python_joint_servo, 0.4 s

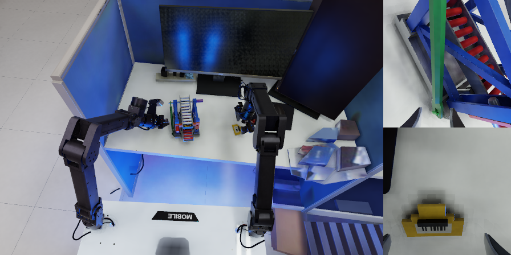R joints 0 136 118 -72 -8 79, 458 -277 41, -4 10 -99, -98 -19 2, 75. L joints -19 110 67 -6 29 -16, 427 78 77, 38 -63 -68, -34 -77 53, 22. Camera -171 -44 946, 56 0 -83, 4 -100 3
right.servo_j([-0.004, 2.378, 2.053, -1.251, -0.137, 1.374])
right.gripper.move(0.075)
left.servo_j([-0.325, 1.917, 1.178, -0.107, 0.514, -0.271])
left.gripper.move(0.022)

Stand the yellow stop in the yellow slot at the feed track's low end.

right.servo_j([0.004, 2.396, 1.986, -1.143, -0.129, 1.375])
right.gripper.move(0.076)
